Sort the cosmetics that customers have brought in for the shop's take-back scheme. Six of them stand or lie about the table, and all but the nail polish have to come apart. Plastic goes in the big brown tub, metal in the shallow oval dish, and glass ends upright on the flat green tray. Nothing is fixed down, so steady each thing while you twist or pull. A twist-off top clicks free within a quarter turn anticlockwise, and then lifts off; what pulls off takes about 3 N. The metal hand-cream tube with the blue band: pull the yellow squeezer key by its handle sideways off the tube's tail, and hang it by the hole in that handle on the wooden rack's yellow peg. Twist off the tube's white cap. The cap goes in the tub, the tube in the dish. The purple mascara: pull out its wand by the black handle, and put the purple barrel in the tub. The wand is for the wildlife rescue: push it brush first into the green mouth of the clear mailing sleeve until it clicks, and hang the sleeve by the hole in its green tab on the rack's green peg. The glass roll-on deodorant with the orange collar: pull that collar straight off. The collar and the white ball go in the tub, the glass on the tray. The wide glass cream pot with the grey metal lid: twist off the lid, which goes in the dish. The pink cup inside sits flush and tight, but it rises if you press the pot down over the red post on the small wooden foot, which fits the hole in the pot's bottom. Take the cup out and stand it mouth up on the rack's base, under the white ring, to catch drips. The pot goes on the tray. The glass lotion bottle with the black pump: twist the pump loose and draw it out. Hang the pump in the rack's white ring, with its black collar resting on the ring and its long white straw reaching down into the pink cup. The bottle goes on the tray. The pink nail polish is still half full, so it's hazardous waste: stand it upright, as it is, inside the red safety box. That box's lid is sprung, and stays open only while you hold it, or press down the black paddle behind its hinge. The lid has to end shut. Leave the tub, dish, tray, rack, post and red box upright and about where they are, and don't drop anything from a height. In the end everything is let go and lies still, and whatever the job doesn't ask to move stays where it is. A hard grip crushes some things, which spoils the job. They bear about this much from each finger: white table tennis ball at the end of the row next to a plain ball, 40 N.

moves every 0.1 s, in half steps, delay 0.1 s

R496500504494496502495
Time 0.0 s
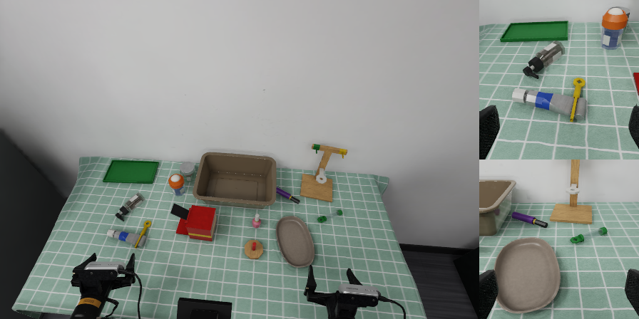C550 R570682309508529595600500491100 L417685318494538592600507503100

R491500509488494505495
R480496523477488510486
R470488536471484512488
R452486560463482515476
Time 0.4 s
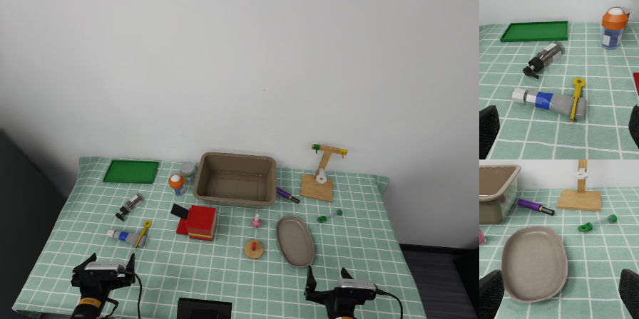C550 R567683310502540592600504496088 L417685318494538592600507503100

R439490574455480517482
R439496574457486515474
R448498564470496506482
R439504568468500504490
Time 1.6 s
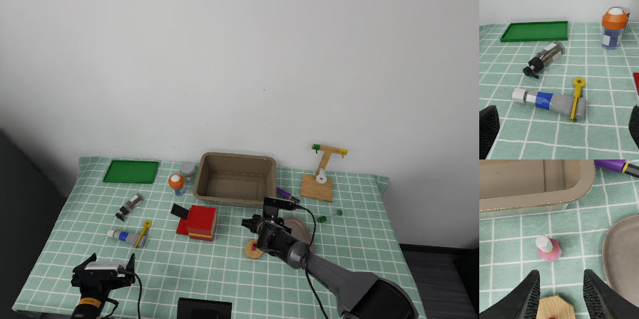C550 R526690349505582557598506482035 L417685318494538592600507503100

R479510521503514488500
R495504510501506492500
R502500504
R502500504
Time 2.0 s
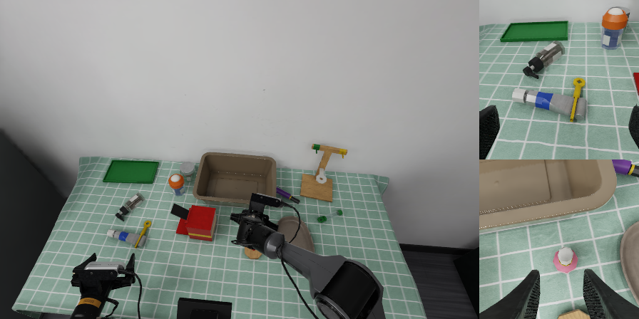C550 R521692353513581557597502474035 L417685318494538592600507503100

R504500504
R504500502
hold
hold
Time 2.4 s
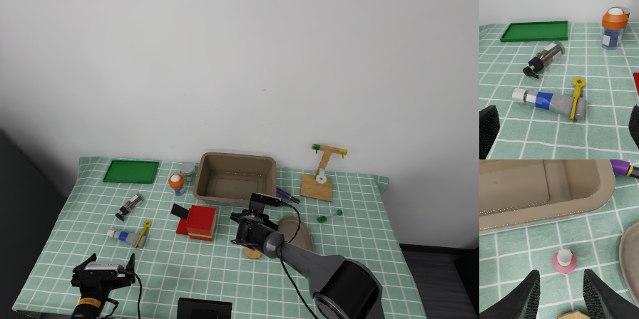C550 R521692353514581557596501474035 L417685318494538592600507503100

hold
hold
hold
R503512508
R507524518
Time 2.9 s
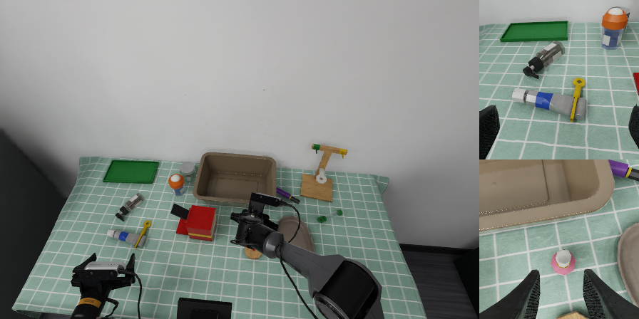C550 R521692353515581557597500474035 L417685318494538592600507503100

R510536527
R511544535
R508542533
R506536528
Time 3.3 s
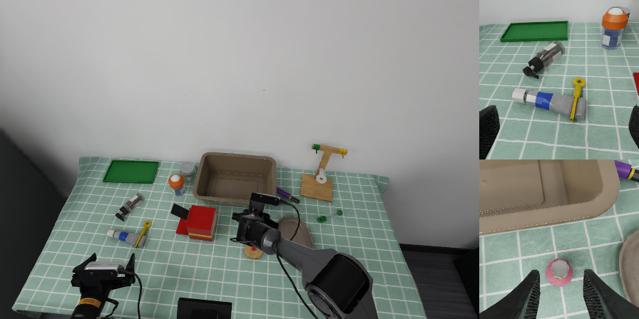C550 R523697357517581557597497475035 L417685318494538592600507503100

R501522518
R501510510
R498504506
R500500504
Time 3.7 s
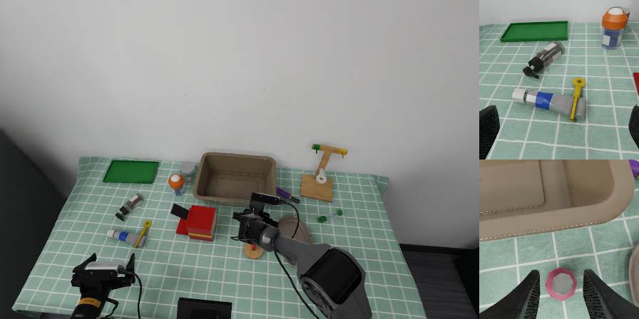C550 R523701359516581557597498476035 L417685318494538592600507503100

R500500504
R500500504
hold
hold
hold
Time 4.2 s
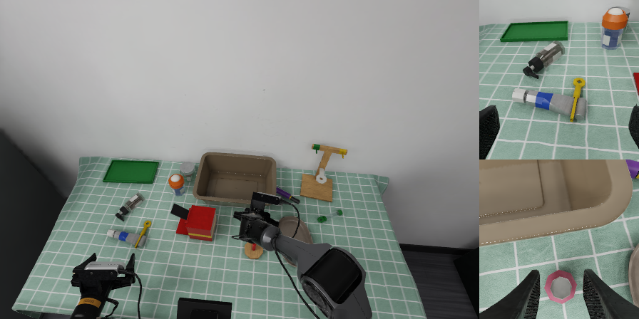C550 R524701360516581557597499475035 L417685318494538592600507503100

hold
hold
hold
R500500498500502498465
R500500498500502498465
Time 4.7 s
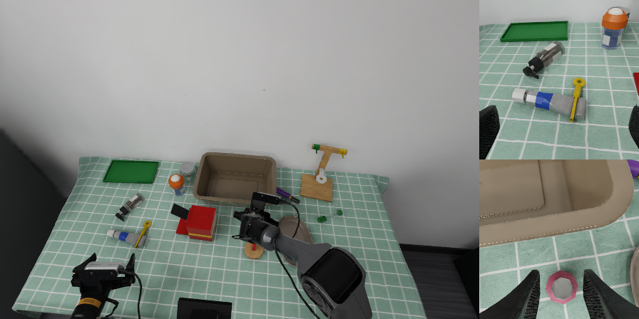C550 R523701360515581557597500475028 L417685318494538592600507503100

R500500500500500500480
R498500500500500500486
R498500500500500500486
R498500500500500500486
R498480500 L504496504496500494492
R500460498 L511494509489500487492
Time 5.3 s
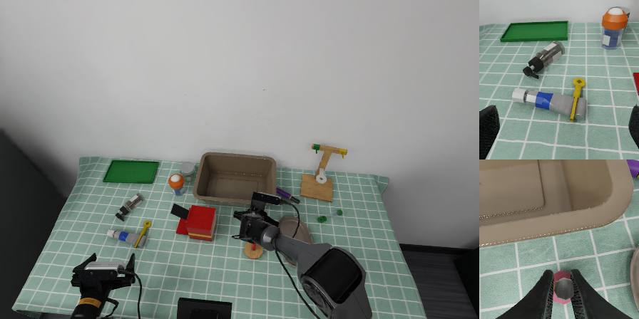C550 R523701360515581557597500474015 L417685318494538592600507503098

R494434496498492500490 L524486524476498472476
R490416495496484498490 L539476537467496456480
R470418494494464498490 L563468562454490441460
R455430493490448497490 L582464578445482430466
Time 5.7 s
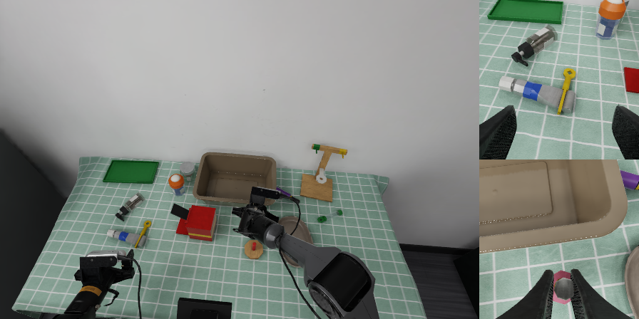C550 R521692359512582557598500480015 L420684321500553585600493505067

R447442492490436497490 L603466595435470426460
R441448492490430499490 L613472600429460429463
R437450492494426500490 L621478602427454435469
R431448495498424504490 L627482597426450439487
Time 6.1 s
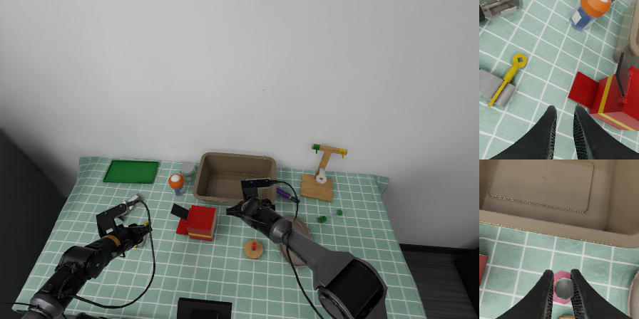C550 R514684358496586551599497514015 L436677337514577563587460528006

R431446495502424506490 L616492582434452447500
R431446495507424508490 L601502569443458456500
R431446495509422509490 L565524546460472471500
R431446493511422509490 L538544531475484482500
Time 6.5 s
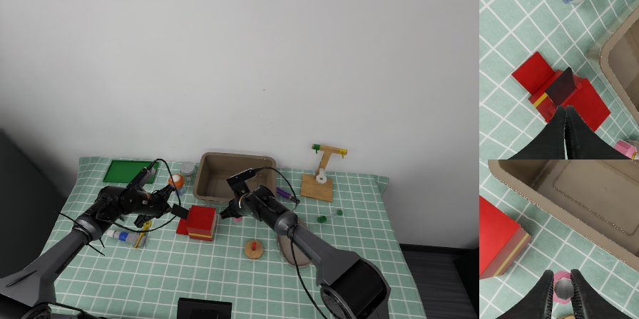C550 R503678356474587542585500553015 L453676352525589539563455563000

R439454490511426509490 L513556517485492491500
R445466486509432509490 L501556516494496494500
R457476489507446508490 L487556513
R467480492507460508490 L477556510
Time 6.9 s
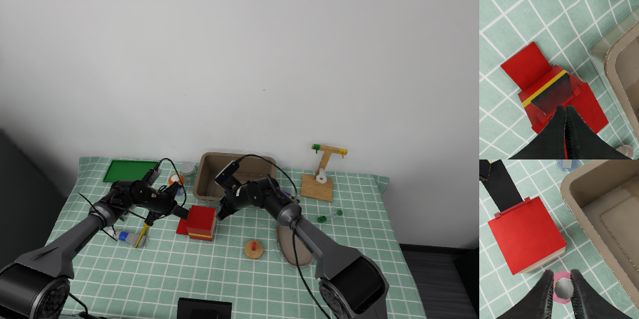C550 R493672355455583532557500582015 L456683355528590532558457570000

R482486495504478506490 L478560508
R490490499502490504490 L482562505
R496492502 L492566503
R498494502 L502566500
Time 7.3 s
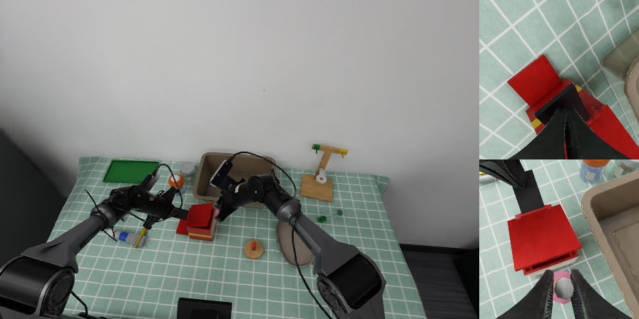C550 R490670353449582527546499589015 L452692356528590533557457569000

R498494502 L510556499
R498494504 L512548499
R498494502 L512532497
R498496502 L510522495
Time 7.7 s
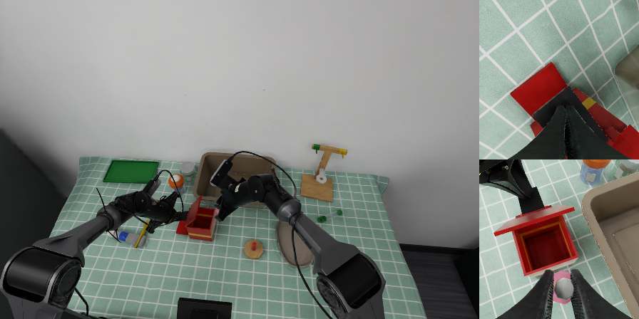C550 R490670354449582527545499589015 L452699356528590533557456570000

L508514495
L506512496
L506512494
L506512494
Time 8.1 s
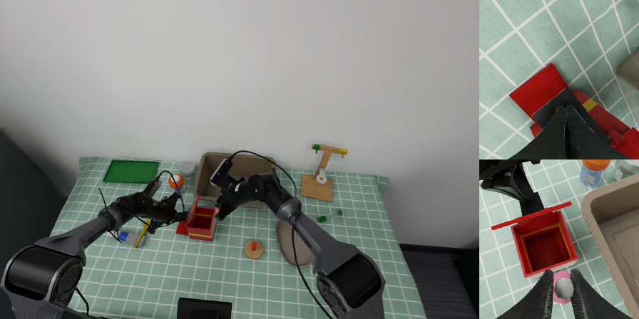C550 R490670354448581527545500589015 L453699356528590534557456570000

L506510496
L504508496
L502506496
L502504496
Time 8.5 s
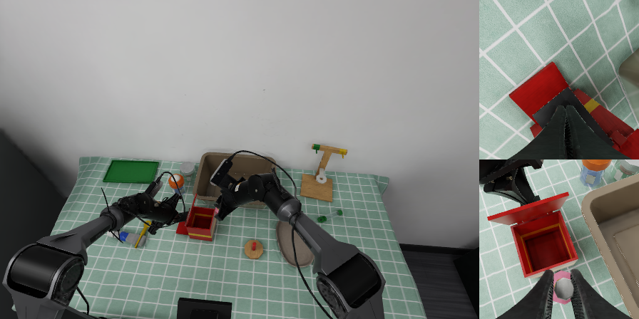C550 R490670354448581527545500589015 L453701356528590533557456570000

hold
hold
hold
hold
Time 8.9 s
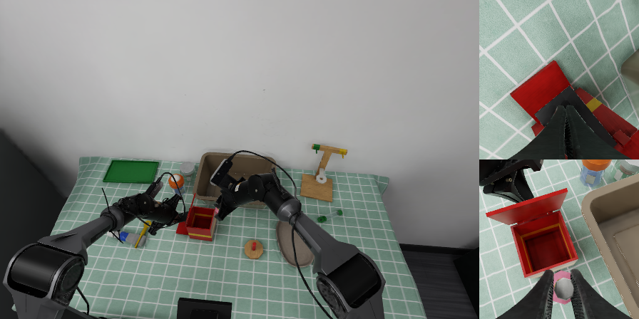C550 R490670354448581527545500589015 L453701356528590533557457570000

R484504503500498500490
R466508504502496502490
R444514506
R430516507502496502490
R428514509504496502490
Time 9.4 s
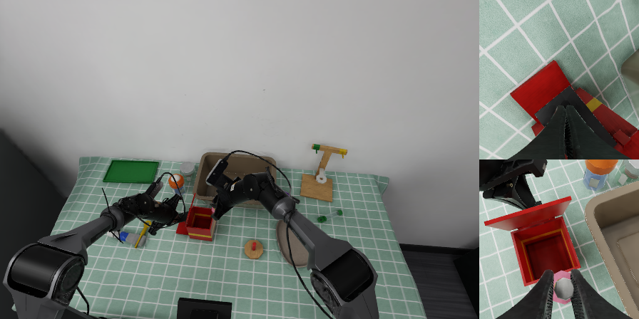C550 R487671355448581526544500590015 L453701356528590533557457570000

R435514513506498502490
R455532511506498502490
R473548510
R482562507
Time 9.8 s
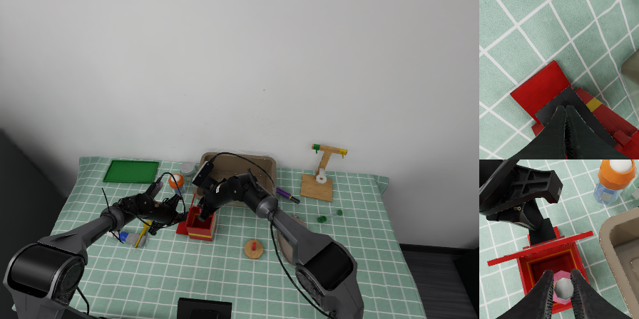C550 R476676356447581525542500591015 L453701356528590533557457570000

R484572505
R484574503
R484574503
R484562501
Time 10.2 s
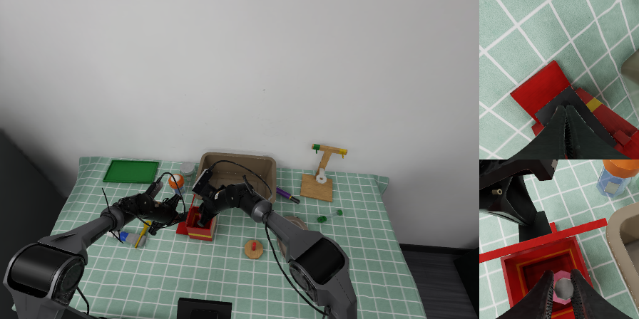C550 R475687357447581525542499591015 L453701356528590533557457570000

R486552501
R488538499
R490528499
R492516499
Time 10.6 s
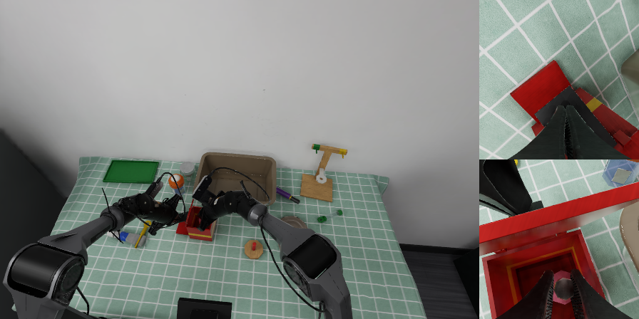C550 R474695358447581525542499591015 L453701356528590533557457570000

R494510496
R496504496
R496504494
R496504494
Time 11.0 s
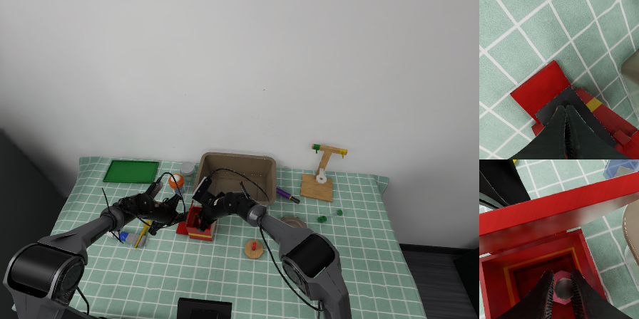C550 R473697358446580526542499591015 L453701356528590533557457570000

R496504496
R496502496
hold
hold
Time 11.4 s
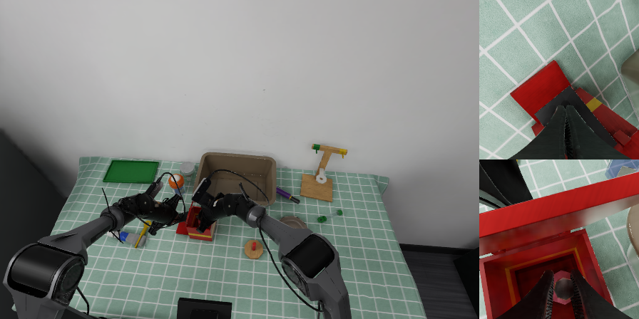C550 R473697358446580526542499591015 L453701356528590533557457570000

hold
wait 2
R500498500500502500514
R500498500500502500511
R500498500500502500509
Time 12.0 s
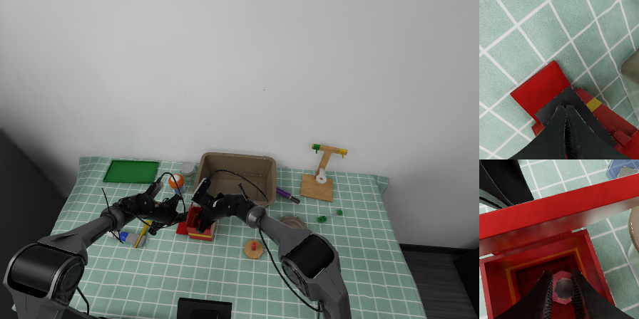C550 R473697357446580526542498591020 L453701356528590533557457570000

hold
hold
hold
R512486495
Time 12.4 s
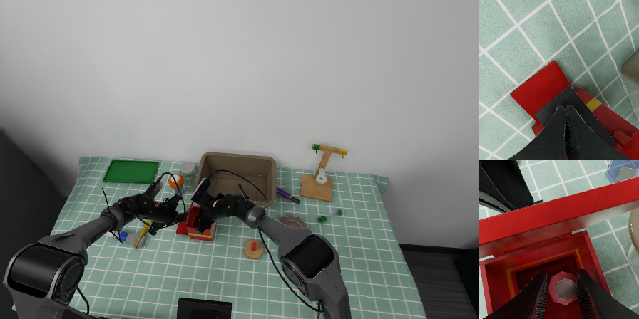C550 R473697357446580526542499591025 L453701356528590533557457570000

R521472488
R537444479
R550424472498498498500
R564416469
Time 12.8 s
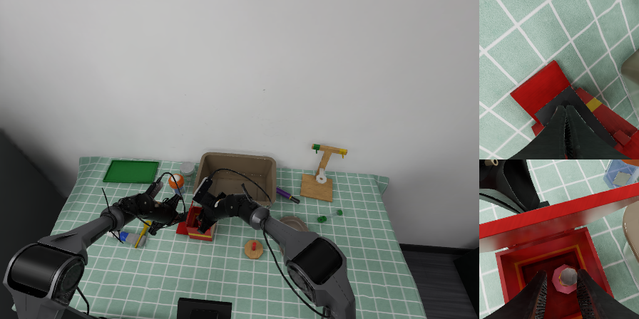C550 R475691355446579527542497591025 L453701356528590533557457570000

R572416469
R560436472
R548456477
R529480486
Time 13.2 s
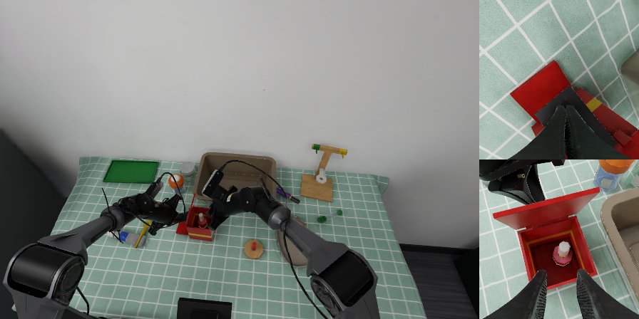C550 R484677351446579528542497591025 L453701356528590533557457570000

R519496491
R512506495
R510506497
R508506497
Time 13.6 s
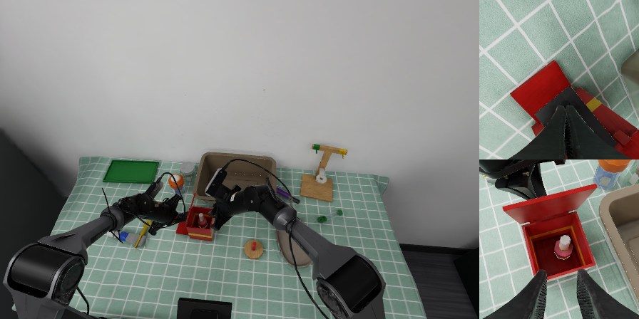C550 R486675350446580527541497591025 L453701356528590533557457570000

R508504499
R506504500
R504502500
hold
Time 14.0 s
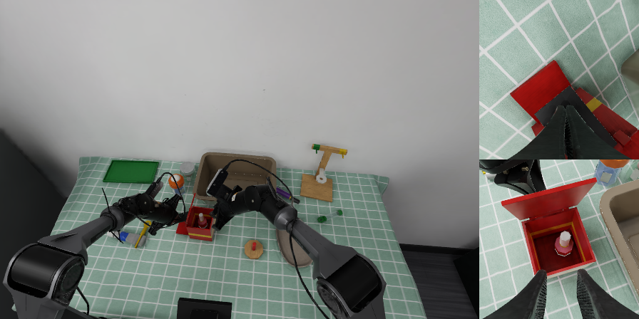C550 R487675350447580526541498591025 L453701356528590533557457570000

hold
hold
L490486503
L482472505502500502500
L486444505
